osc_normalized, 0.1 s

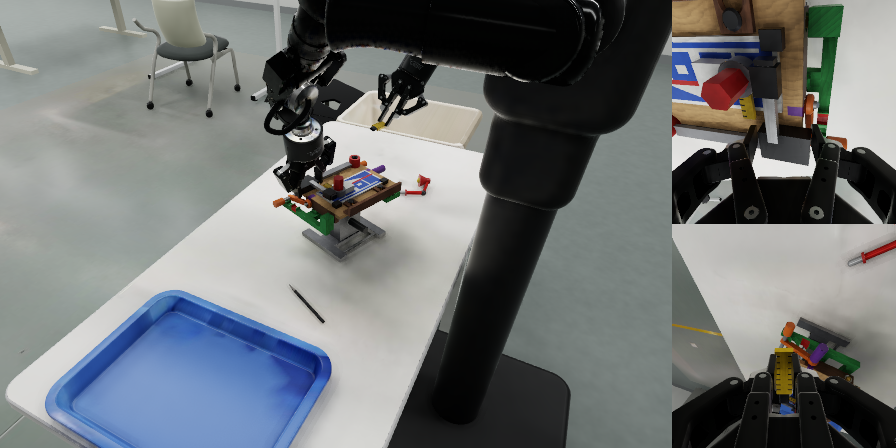R 354 -138 213, 31 45 -84, -94 2 -33, 17. L 404 118 150, 16 -30 -94, 33 91 -24, 55. Camera -76 807 677, 41 -69 -60, -86 -52 1

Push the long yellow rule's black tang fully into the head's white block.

[0.000, 0.000, 0.000, 0.000, 0.000, 0.000, 1.00, -0.004, -0.009, 0.000, 0.000, 0.000, 0.000, -0.23]
